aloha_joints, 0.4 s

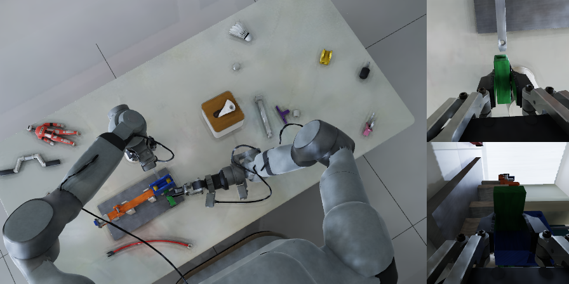R joints -20 65 -95 52 -41 9 67, 343 53 78, 23 97 0, 1 0 100, 32. L joints -9 -73 78 -66 25 -30 58, 492 59 75, 0 0 -100, -4 100 0, 18. Camera 143 0 1365, 21 -12 -97, -48 -88 0
[-0.163, -1.281, 1.368, -1.149, 0.436, -0.523, 1.013, 0.18, -0.343, 1.128, -1.664, 0.911, -0.712, 0.149, 1.177, 0.32]

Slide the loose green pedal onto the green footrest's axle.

[-0.167, -1.263, 1.367, -1.180, 0.436, -0.507, 1.017, 0.00, -0.343, 1.129, -1.661, 0.908, -0.709, 0.148, 1.176, 0.00]
